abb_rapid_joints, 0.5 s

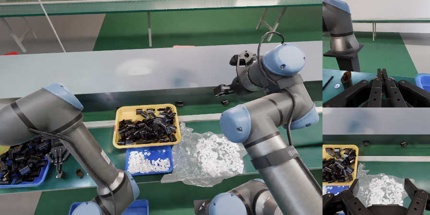R joints -72 -53 -112 -76 83 14, 372 -304 413, 49 2 -87, 3 -100 -1, 87. L joints -48 -125 -100 -118 122 189, 248 482 67, -95 -14 -26, -15 99 0, 5. Camera -89 -11 908, 64 -3 -77, -6 -100 -1
T_ROB_R: MoveAbsJ [-71.7,-53.1,-112.4,-75.8,82.8,13.8], vmax, fine, tool0;
T_ROB_R: g_MoveTo 87.5;
T_ROB_L: MoveAbsJ [-48.1,-125.2,-99.5,-117.8,121.8,188.5], vmax, fine, tool0;
T_ROB_L: g_MoveTo 4.7;

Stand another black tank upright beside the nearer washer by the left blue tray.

T_ROB_R: g_MoveTo 87.6;
T_ROB_L: MoveAbsJ [-48.1,-125.8,-99.6,-117.1,121.8,188.5], vmax, fine, tool0;
T_ROB_L: g_MoveTo 0.0;
